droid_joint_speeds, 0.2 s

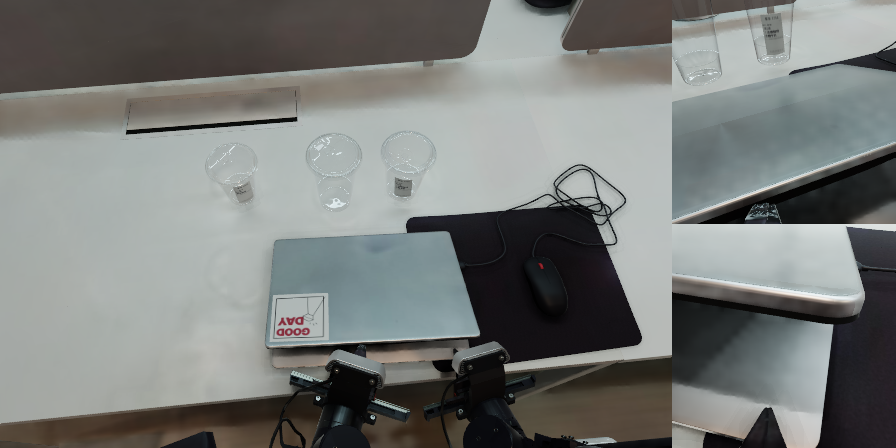R joints 67 86 4 42 51 31, 207 -138 27, 89 16 -44, 17 -98 0, 0. L joints -74 101 20 63 -49 -11, 222 15 83, 90 -37 -24, -39 -92 -3, 0. Camera 59 59 790, 47 -3 -88, -9 -100 -2

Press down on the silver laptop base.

[0.03, -0.05, 0.02, -0.12, 0.05, 0.04, 1.00, 0.00, -0.02, 0.00, -0.04, 0.00, 0.00, 1.00]
